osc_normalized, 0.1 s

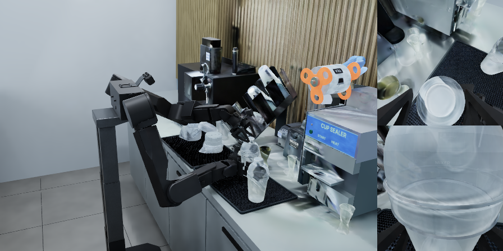R 649 -199 68, 97 22 -2, 22 -98 1, 82. L 652 -196 193, 47 -61 -63, -80 -60 -2, 72. Base. Camera -195 -1588 840, 33 88 -34, 93 -36 0

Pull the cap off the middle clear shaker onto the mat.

[0.000, 0.000, 0.000, 0.000, 0.000, 0.000, 0.18, -0.005, -0.009, -0.013, -0.001, -0.006, -0.003, -0.44, 0.000, 0.000, 0.000]
